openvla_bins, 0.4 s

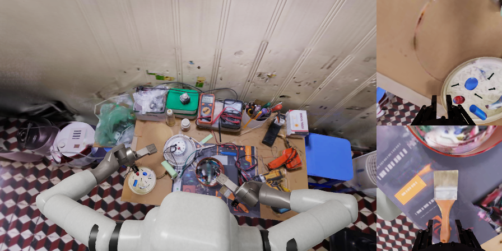R 243 377 1204, -1 38 92, 69 -66 28, 39. L -287 228 1296, 1 37 93, 50 80 -33, 17. Camera 1308, 0 -38 -92

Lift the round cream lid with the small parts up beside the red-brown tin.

110 121 121 130 100 176 145 128 131 136 128 128 128 58
